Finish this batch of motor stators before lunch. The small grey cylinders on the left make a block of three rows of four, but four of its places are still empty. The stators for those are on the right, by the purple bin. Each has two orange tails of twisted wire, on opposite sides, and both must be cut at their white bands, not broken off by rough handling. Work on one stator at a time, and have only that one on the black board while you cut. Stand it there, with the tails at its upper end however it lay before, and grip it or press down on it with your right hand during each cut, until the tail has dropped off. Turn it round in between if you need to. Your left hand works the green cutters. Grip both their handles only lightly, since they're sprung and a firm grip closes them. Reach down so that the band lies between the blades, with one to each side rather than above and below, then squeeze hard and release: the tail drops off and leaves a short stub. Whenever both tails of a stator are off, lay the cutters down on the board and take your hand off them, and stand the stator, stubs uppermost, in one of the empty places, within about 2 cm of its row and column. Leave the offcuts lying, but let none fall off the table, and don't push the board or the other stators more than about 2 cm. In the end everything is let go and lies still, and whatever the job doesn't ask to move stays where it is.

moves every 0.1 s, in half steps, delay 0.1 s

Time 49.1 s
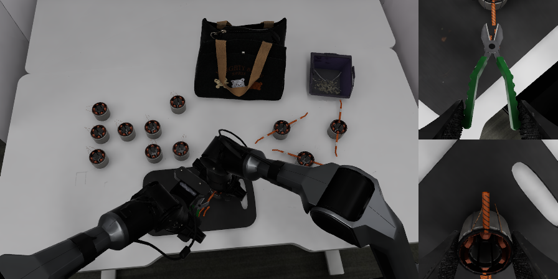C564 R502721322501600501580500439046 L481700297510599513578500437048

R500502500500500500518 L488478493509498493500
R500482500500500500514 L486492501515496483500
R502456502 L483508509522494478500
R510434507502492500500 L485520519530492472500
R517416511502484500500 L488524525532490468500
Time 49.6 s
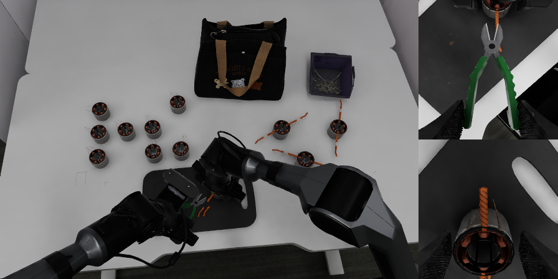C564 R502722321501600500579499439061 L479697297519596523579499439048

R531428518504470500500 L486528531534490468500
R542448523502458500500 L486530533536490471500
R554466526502452498500 L483534535536488475500
R562474527502448498500 L483536535536488477500
R560476527502448500500 L481540535531488482500
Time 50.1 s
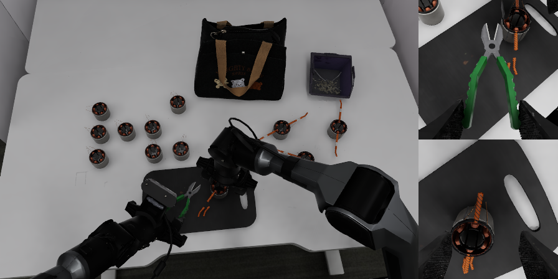C564 R507714323501600499591499459061 L475703303534582545583496444048

R556476528504448500500 L479546535527488488500
R554476528504448502500 L475552534523486492500
R554478528506448502500 L476554532521488493500
R538478523504462502500 L480538523514492495500
R534478523504468502500 L485532515510494497500
